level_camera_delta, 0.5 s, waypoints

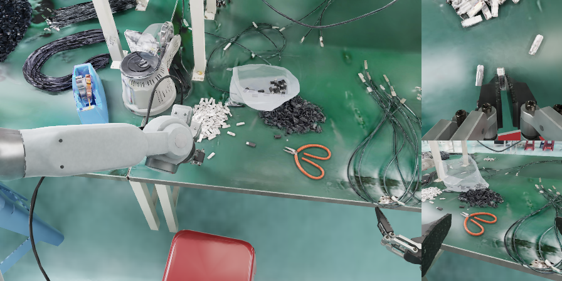R 380 642 268, -15 21 96, 99 0 16, 100. L -50 810 466, 10 93 36, 97 0 -26, 6. Camera 835, 0 84 55, 100 0 0

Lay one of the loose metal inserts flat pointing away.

L510512496500484500494
